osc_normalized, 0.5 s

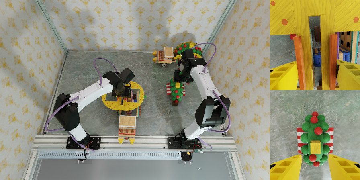R 346 -286 177, 26 -2 -96, -5 -100 1, 44. L 262 72 146, 23 -8 -97, -9 -99 6, 56. Camera -165 3 954, 49 -1 -87, 0 -100 1

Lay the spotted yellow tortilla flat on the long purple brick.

[0.000, 0.000, 0.000, 0.000, 0.000, 0.000, 0.06, -0.026, -0.195, -0.015, 0.024, 0.001, 0.002, 0.68]
